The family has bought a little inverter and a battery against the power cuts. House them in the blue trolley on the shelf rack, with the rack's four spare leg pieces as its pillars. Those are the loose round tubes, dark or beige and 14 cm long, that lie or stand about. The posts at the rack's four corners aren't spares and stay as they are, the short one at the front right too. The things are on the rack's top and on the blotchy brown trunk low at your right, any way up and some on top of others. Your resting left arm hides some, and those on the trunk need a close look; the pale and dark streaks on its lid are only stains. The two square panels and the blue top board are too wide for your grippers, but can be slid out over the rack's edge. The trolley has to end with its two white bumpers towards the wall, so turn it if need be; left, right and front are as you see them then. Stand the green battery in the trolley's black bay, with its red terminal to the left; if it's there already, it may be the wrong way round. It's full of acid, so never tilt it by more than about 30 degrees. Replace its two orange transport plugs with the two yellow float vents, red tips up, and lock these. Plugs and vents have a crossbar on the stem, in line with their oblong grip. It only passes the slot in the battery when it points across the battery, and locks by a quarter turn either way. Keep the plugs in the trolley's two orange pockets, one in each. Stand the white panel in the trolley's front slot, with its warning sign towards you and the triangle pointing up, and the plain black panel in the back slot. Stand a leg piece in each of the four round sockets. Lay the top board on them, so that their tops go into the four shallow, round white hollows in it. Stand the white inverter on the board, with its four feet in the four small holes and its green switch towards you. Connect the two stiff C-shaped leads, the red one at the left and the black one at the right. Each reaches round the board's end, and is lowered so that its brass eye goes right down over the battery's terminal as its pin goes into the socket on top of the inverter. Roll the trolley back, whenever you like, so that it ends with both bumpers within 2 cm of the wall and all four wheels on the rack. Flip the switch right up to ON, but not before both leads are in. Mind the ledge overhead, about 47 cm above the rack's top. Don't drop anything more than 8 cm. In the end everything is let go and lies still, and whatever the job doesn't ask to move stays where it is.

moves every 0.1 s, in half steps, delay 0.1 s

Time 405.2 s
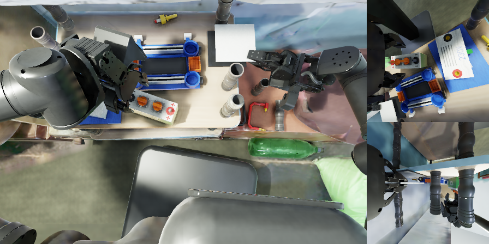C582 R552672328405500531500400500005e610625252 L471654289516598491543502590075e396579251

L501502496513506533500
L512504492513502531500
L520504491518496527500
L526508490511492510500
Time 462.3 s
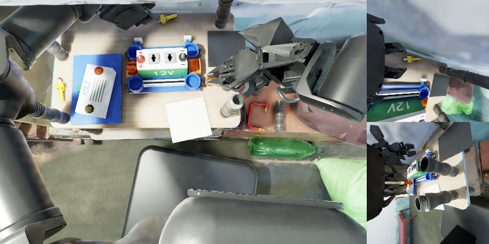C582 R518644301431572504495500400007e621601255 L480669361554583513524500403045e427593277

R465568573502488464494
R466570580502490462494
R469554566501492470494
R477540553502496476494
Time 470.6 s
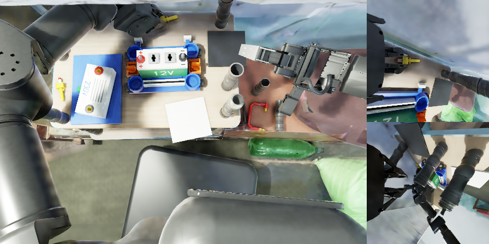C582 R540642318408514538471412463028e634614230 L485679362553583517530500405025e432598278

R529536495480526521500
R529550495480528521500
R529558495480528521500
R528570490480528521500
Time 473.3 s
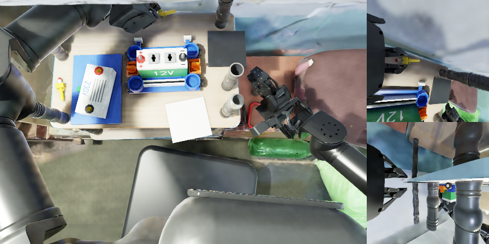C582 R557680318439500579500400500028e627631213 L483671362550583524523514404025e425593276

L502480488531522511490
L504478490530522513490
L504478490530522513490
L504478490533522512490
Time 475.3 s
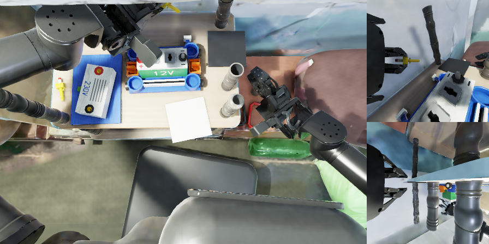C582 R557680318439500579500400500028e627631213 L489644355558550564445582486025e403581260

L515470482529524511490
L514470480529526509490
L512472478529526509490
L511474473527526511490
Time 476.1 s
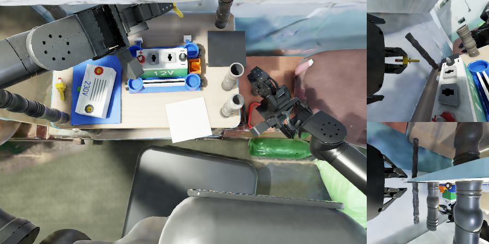C582 R557680318439500579500400500028e627631213 L493633345575534557438567541025e398578255

L505486460524526514490
L505492458521526518490
L503496458523524522490
L503502456522522524490
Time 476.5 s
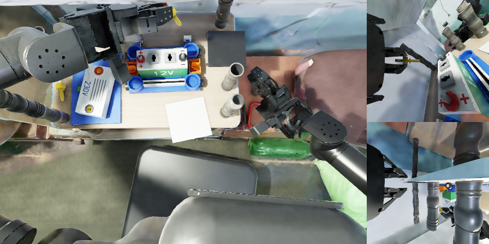C582 R557680318439500579500400500028e627631213 L494631338579536549439550562025e396576251

L502506454520520526490
L499512455520518528490
L499514455521516530490
L502518454519516530490
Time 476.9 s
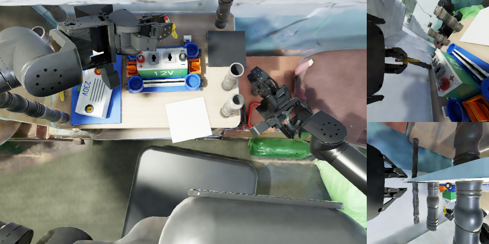C582 R557680318439500579500400500028e627631213 L493634329577545545440527575025e394575248

L502520454519516530490
L500518462518514527490
L500518465514512523490
L500512474510508516490
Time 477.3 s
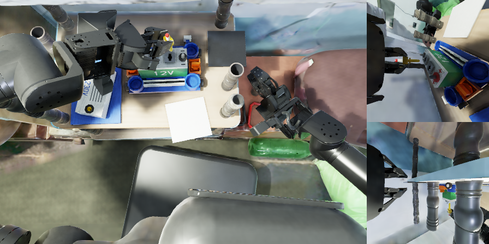C582 R557680318439500579500400500028e627631213 L493638321572554545445505583025e393573246

L499510480506506511490
L502504490503504507490
L501502496
hold
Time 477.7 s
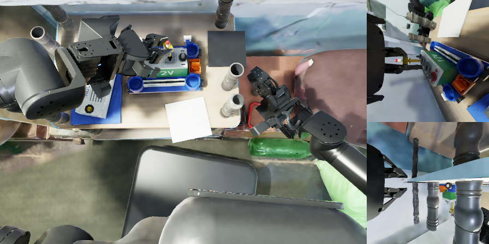C582 R557680318439500579500400500028e627631213 L493639319570556544446500584025e392573245

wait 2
L502504498500500498490
L500508498
L498512498
L498512500
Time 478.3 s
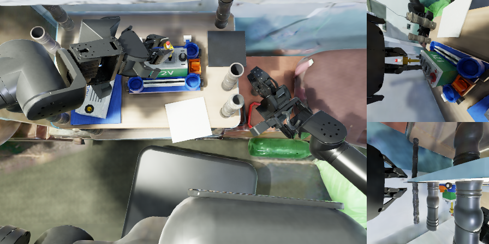C582 R557680318439500579500400500028e627631213 L493640319570556544447501585025e392573245

L498510502500498498490
L498512500
L498512500
L496512499500500498490
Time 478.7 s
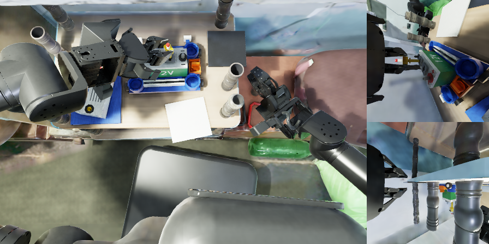C582 R557680318439500579500400500028e627631213 L493642319571555545446501584025e392574245

L498508502
L498506500
hold
hold
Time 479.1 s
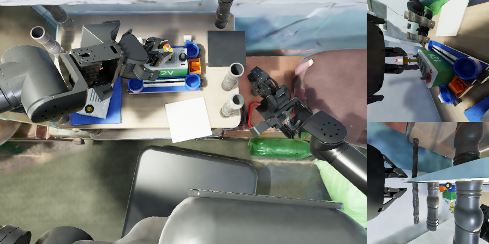C582 R557680318439500579500400500028e627631213 L492643319571554545446501584025e392575246

L500506498500514500490
L498512500500530500490
L496518501500534500490
L495520503500534502490
L495520503500534502490
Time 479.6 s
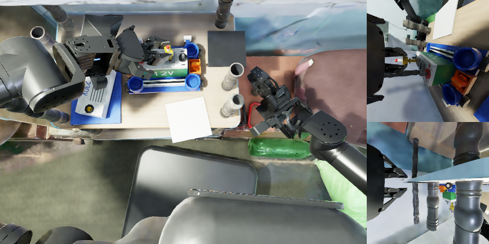C582 R557680318439500579500400500028e627631213 L493645319580554527468501595025e394575249

L495520503500534502490
L495516505500526500490
L497514506500520500490
L497512504500516502490
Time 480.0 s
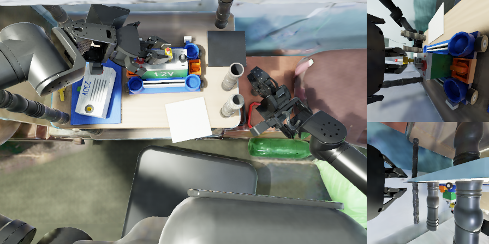C582 R557680318439500579500400500028e627631213 L492647319584553510488501599025e398575254

L497510504500516502490
L497512504502510500490
L497516504
L498514502
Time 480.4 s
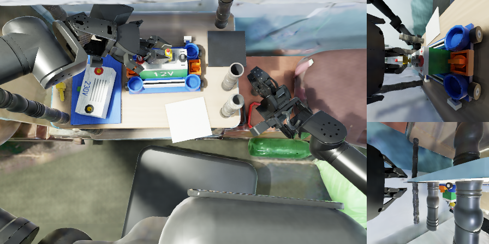C582 R557680318439500579500400500028e627631213 L492649319584553504496500600025e400576257

L498516502
L498518502
L498516502
L498508502
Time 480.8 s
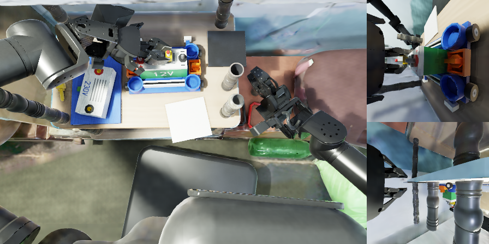C582 R557680318439500579500400500028e627631213 L492652319584553504496500600025e400577257

L498504502
L498504502
L498504502
L498504502
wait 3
L498506500
L498510500
L498508500
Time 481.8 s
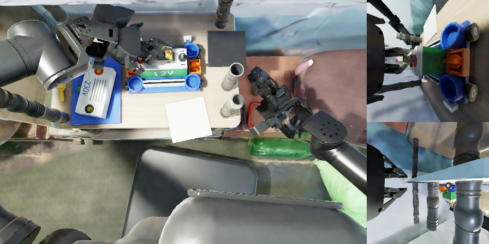C582 R557680318439500579500400500028e627631213 L492652320585553504495499600025e401578258

L498508498
L499508496
L499508496
L499508496
L499508496
L499508496
L499508496
L499508496
L499508496
L499508496
L499508496
L499508496
L499506496498490502490
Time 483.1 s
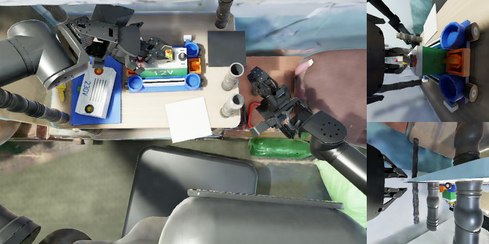C582 R557680318439500579500400500028e627631213 L492652320585553504495499600025e400578257

L499502494498480502490
L500502490496480501490
L500504490496482499490
L501504492498482500490
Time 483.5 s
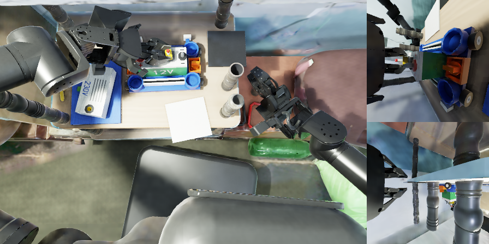C582 R557680318439500579500400500028e627631213 L492652320583553516481500598025e398577254

L502502490498482500490
L502502490498474502490
L502504490496466499490
L502502490496464499490
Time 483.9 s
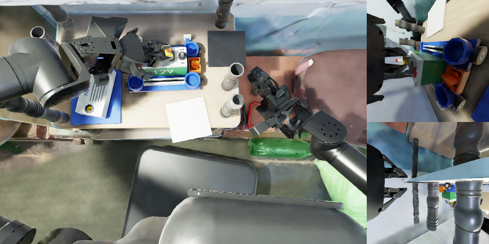C582 R557680318439500579500400500028e627631213 L492652321578553533461500592025e395577251

L502502488498464500490
L502502488498464500490
L504504490496464499490
L506504491496464499490
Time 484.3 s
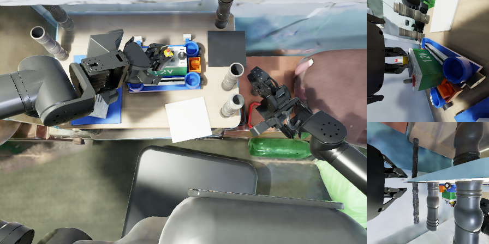C582 R557680318439500579500400500028e627631213 L492652320566554553437500578025e394579249

L506502491498464500490
L506502491498480498490
L506504491
L503504492
